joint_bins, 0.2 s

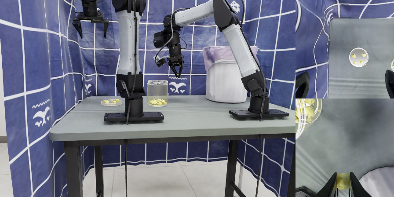R joints 43 117 108 -87 6 -22, 279 3 140, -1 -16 -99, 91 -42 6, 17. L joints 40 90 110 -88 18 36, 274 394 315, 48 -1 -88, 2 -100 2, 98. Camera -663 261 204, 98 -11 -19, -12 -99 1

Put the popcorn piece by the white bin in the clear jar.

138 135 143 127 123 147 5 128 128 128 128 128 128 255
